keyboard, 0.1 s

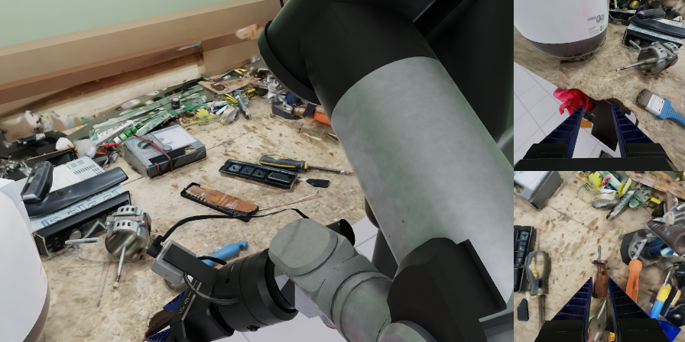R 123 566 1043, -48 86 17, 32 0 95, 29. L -143 577 422, -78 59 22, 28 1 96, 55. Camera 637, 0 59 81, 100 0 0

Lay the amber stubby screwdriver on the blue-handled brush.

R> a6 f1 s13 q2 x29
